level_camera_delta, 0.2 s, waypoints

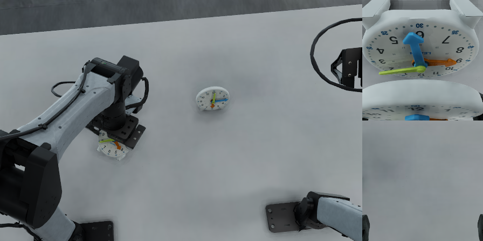R 343 500 257, -5 88 47, 99 0 10, 98. L -171 743 169, -13 95 -28, 91 1 -42, 92. Camera 802, 0 96 28, 100 0 0

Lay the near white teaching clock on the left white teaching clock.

R500500500500500500501 L502510502499500500490
